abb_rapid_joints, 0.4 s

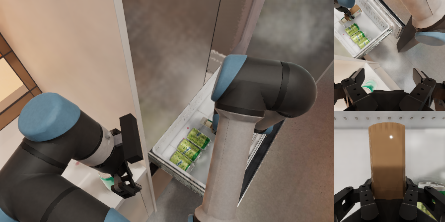R joints -215 -40 110 -157 -97 114, 503 -478 77, -12 -7 -99, -51 86 0, 48. L joints -232 -112 116 -108 -106 46, 286 -14 577, -9 -33 -94, -98 18 3, 84. Camera 70 -8 1152, 50 -21 -84, -39 -92 0
T_ROB_R: MoveAbsJ [-214.7,-39.9,110.4,-157.2,-97.2,114.3], vmax, fine, tool0;
T_ROB_R: g_MoveTo 48.0;
T_ROB_L: MoveAbsJ [-232.4,-111.5,116.5,-107.5,-105.9,45.7], vmax, fine, tool0;
T_ROB_L: g_MoveTo 84.3;

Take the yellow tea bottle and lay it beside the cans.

T_ROB_R: MoveAbsJ [-214.7,-36.2,109.3,-159.8,-97.2,114.3], vmax, fine, tool0;
T_ROB_R: g_MoveTo 24.7;
T_ROB_L: g_MoveTo 84.5;
